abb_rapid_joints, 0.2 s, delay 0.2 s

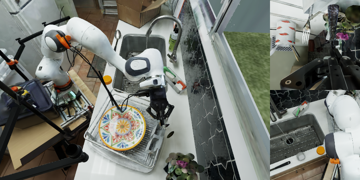R joints -44 30 -25 -81 -55 131 88, 788 231 249, 75 -48 -46, 53 85 -2, 5. Camera 889 0 849, -44 36 -82, 64 77 -1
MoveAbsJ [-44.2,30.1,-25.3,-80.8,-55.2,131.3,88.5], vmax, fine, tool0;
g_MoveTo 5.1;

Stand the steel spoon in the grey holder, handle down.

MoveAbsJ [-42.4,30.4,-26.5,-84.9,-56.9,132.9,93.0], vmax, fine, tool0;
g_MoveTo 0.0;
